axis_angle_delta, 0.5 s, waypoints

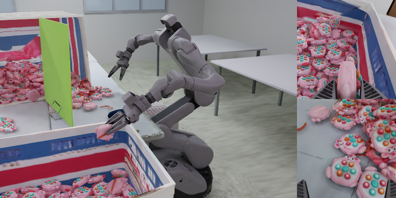R 274 -444 128, 59 34 -73, 50 -87 0, 119. L 547 506 154, 82 -11 -57, 4 -97 25, 36. Base. Camera 793 1739 760, -33 -88 -34, -94 35 0

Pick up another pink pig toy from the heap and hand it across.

right position: 2.8 2.6 -3.7; rotation: -0.41 0.61 0.68 8.3; gripper: 12.0
left position: -0.1 -0.2 0.1; rotation: -0.54 0.34 -0.77 0.3; gripper: 8.8
base: 0.0 0.0 0.0
